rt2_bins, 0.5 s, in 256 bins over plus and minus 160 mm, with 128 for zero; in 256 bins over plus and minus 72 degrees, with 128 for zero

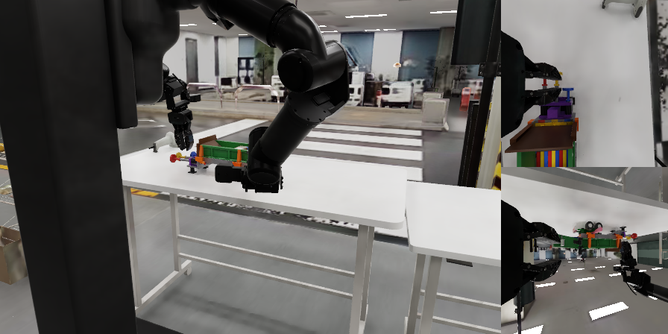R 304 -238 134, 94 35 1, 0 -2 100, 41. L 505 179 91, 18 -2 -98, -9 -100 1, 20. Camera -728 -628 412, 89 37 -27, 39 -92 0

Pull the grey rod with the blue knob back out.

0 128 128 128 128 128 128 149 144 115 119 128 128 128 205
